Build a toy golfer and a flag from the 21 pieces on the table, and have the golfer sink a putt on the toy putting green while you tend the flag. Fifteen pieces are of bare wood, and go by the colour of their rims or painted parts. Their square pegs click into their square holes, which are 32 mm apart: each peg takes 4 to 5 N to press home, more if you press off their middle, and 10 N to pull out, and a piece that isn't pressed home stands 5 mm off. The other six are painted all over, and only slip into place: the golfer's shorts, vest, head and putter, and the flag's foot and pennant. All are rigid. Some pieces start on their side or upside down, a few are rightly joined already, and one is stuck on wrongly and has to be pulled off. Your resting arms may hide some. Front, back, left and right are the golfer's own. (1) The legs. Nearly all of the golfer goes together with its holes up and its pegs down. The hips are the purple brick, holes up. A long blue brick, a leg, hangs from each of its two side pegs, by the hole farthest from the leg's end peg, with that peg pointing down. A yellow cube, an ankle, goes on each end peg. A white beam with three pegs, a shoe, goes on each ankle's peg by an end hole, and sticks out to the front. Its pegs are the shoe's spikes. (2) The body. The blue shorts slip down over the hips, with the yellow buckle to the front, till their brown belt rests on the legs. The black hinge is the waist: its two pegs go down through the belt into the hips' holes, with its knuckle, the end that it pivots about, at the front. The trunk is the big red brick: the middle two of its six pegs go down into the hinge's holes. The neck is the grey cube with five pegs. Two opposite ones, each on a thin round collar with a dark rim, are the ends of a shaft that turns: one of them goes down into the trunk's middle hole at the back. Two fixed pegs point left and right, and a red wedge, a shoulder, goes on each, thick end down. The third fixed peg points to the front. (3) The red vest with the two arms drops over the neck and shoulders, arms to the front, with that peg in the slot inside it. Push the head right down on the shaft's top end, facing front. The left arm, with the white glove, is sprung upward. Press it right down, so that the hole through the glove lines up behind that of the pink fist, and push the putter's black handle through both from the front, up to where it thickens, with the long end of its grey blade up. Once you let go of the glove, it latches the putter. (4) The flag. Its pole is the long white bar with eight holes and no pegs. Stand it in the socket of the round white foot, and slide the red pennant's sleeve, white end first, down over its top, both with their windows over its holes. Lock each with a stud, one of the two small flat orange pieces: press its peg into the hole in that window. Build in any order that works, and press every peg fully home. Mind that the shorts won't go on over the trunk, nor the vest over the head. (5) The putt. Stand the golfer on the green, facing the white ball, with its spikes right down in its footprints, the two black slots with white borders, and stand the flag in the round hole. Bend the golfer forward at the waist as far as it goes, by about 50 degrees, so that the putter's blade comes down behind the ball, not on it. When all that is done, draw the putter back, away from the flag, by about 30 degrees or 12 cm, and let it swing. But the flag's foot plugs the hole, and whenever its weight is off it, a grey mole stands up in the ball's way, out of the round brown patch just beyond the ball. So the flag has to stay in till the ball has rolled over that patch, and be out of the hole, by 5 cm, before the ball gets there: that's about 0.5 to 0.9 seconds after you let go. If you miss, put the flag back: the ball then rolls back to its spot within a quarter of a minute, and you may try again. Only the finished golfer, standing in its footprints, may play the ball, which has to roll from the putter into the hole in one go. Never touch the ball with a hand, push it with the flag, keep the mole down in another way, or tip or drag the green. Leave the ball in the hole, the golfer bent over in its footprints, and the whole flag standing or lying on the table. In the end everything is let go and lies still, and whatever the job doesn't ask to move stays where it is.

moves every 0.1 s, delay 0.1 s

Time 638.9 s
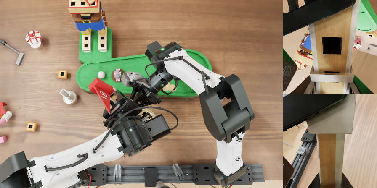C573 R490695299430543443466550579016 L478678306465544583430546446038

L507511497
L507511497499498498500
L507510498500498498500
L507510498499498498500
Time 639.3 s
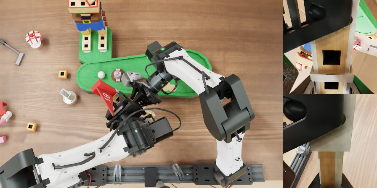C573 R490695299431543443466550580016 L480680305465544583429546446038

L508510498499498498500
L507510498499498498500
L503506499498498497500
L500503500497498497500
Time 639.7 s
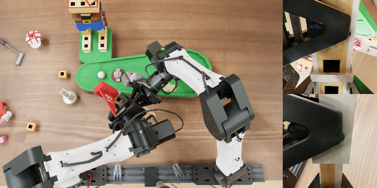C573 R490695299431544443466550580016 L481682305464543583430546446038

L498502500497499497500
L496501500496499496500
L494499499496499497500
L493501499496499497500
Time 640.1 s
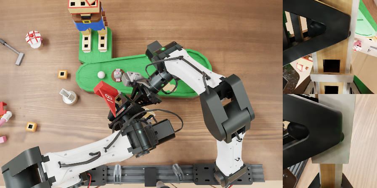C573 R490694299430543443466550580016 L481681305466543583429546447038

R500502500 L492501500496498496500
R500503501 L489500500496498496500
R501503501 L489500500496498496500
R501503501 L487499501497497496500
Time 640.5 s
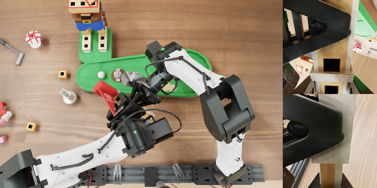C573 R489694299430542443466551579016 L481681305468547582429546446038

R502504502 L486497502498497497500
R502504502 L485497502499496497500
R502505502 L483496503499496498500
R503505503502499498490 L482495503499495498500
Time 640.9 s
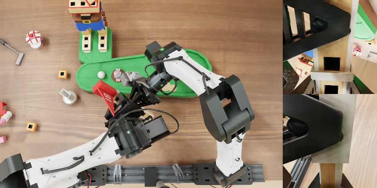C573 R489693299430541442466551579016 L480680305471551581429546446038

R504506503502499498490 L481495503500495498500
R504507503503499498490 L482496503501494499500
R505508503503499498490 L483497503502494500500
R506508503503499498490 L484497504502494500500
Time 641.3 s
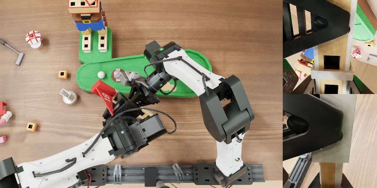C573 R488693299429541442465551579016 L479680305473553580430546446038

R506508503503499498490 L484497504503494500500
R506508503503499498490 L484497504503493501500
R505508503503499498490 L485498503503493501500
R505508503503499498490 L485498503503493501500
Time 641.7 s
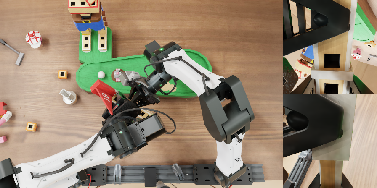C573 R488693299429541442465551579016 L479679305474553581430547446038

R506508503503499498490 L485498504503493501500
R506508503503499498490 L487501503502494500500
R505508503503499498490 L489503502501494500500
R505508503503499498490 L489504501501495500500
R505508503503499498490 L491506500501495499500
R505508503503499498490 L493508499500495499500
R505508503502499498490 L494509499499496499500
R505507503 L495511498499496498500
R504507503 L497513497498497498500
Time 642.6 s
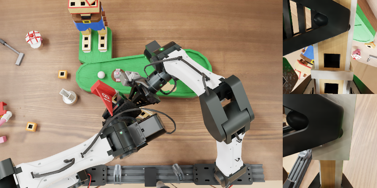C573 R488693299430542442466551579016 L479680305474553581431548446038

R504506502 L497513497498497498500
R503505502 L499514496497498498500
R503504502 L500516495496499498500
R503504502 L500517495495499499500
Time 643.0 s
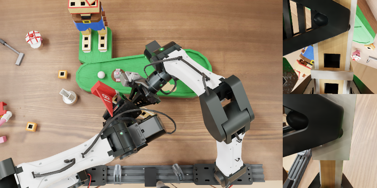C573 R489694299431544443466550579016 L480681305475553581432550446038

R502503502 L500518494495499499500
R502503502 L502519494494499499500
R502502502 L503520493494500498500
R501502502 L504522493493500498500
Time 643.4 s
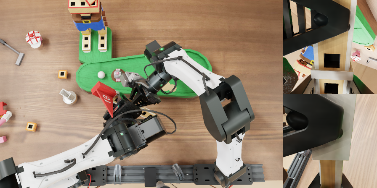C573 R489695299432545443466550580016 L480682305475552582432551447038

R501501502 L505523492492501498500
L505523492492501498500
L506525491491501498500
R499499501499500503490 L507526490490502498500
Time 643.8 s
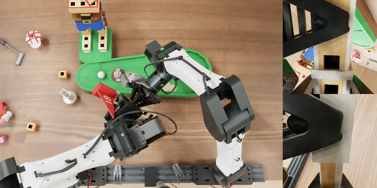C573 R490695299433547443466549580016 L481682305476552582433552447038

R498498501498501503490 L508527489490502498500
R497498501498501504490 L509528489489502498500
R497497501498501504490 L510530488489502499500
R497497500497501504490 L511530488489502499500
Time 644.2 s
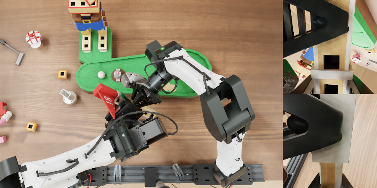C573 R491696300433548443466548581016 L481683305476551583433553448038

R496496500496501504490 L510529488488502498500
R495495499496502504490 L509528488488502498500
R494494499495502505490 L508528488487503498500
R494494499495502505490 L508527488487503498500
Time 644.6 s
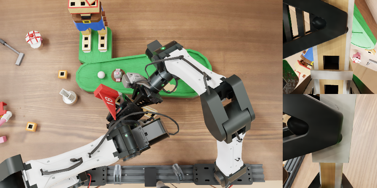C573 R491696300434549443466548581016 L482684305475550583433553448038

R494494499495502505490 L508527488487503498500
R494494499495502505490 L508527488487503498500
R494494499495502505490 L508527488487503498500
R494494499495502505490 L508527488487503498500
R494494499495502505490 L505514494493501499500
R494494499495502505490 L502501499499500499500
R494494499495502505490 L502502499
R495495499495502504490 L503503499
R496496499496501503490 L503505498497500498500
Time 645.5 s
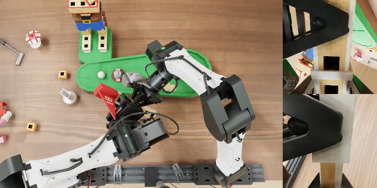C573 R491695300433547443466548581016 L482683305475548584432553449038

R496497499497501502490 L504506498497500497500
R496498500497501503490 L504507498497500497500
R496498499497501502490 L504507498497500497500
R497498499497501502490 L504507498497500497500
R497498499497501502490 L504507498497500497500
R497499499497501502490 L504507498496500497524
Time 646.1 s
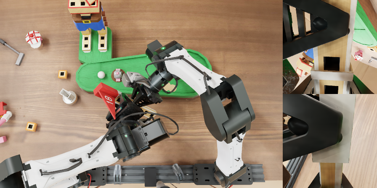C573 R491695300432547443465548581016 L482682305475548584432553449038

R497499499497501502490 L504508497496500497524
R500504498 L503506498497500498512
R502512496502497494490 L501503500
R503513496502497493490 L501503500
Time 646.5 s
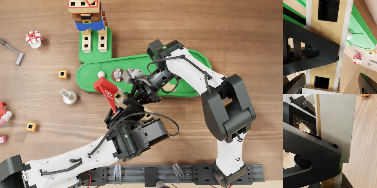C573 R489691300427538444464549579016 L483684304477551583432553449061

R503514496503497493490 L501503500
R503514497503497493490 L505492491500498497500
R503514496503497493490 L510480482502497494500
R504514497503497492490 L507469483504494488500
R506516498503497492490 L502463489507490482500
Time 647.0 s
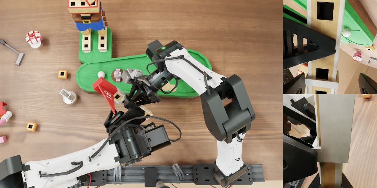C573 R488691300426536443464550579016 L483680299476552582430550449062

R506517498504497491490 L490456500509485478500
R505518497504496491490 L481451508511482476500
R505518497504496490490 L472449511512480475500
R505519497505496490490 L466449511512479477500
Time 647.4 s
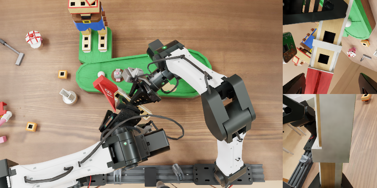C573 R488690300425535444464550579016 L479669298474552582444561444062

R505519497505496490490 L463450508513480478500
R506519497505496490490 L459450506514480479500
R506519496505496490490 L457453503514480480500
R506519496505496490490 L457457501513480481500
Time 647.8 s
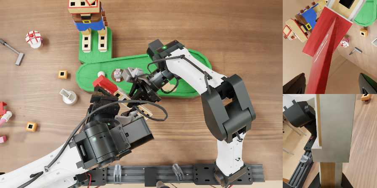C573 R488690300425535444464550579016 L464654299467550580471576441062

R506519496504496490490 L461473500507480484500
R506518496505496490490 L464486500502481487500
R506519496507494492490 L471500502498483493500
R506519496510493493490 L475507504496485498500
